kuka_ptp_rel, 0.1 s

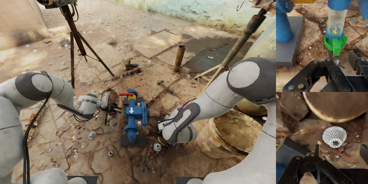R joints -19 42 23 -153 -11 179 -124, 281 -178 71, -24 25 -94, -71 -70 0, 76. L joints 26 59 -23 -108 -62 136 -27, 541 157 89, 5 -85 -53, -100 -6 0, 35. Camera 60 -12 919, 64 1 -76, 1 -100 -1

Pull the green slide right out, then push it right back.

R: GRIP(76.5)
L: PTP_REL {A1 -0.01, A2 0.06, A3 -0.01, A4 0.04, A5 -0.01, A6 0.01, A7 0.01}
L: GRIP(35.9)
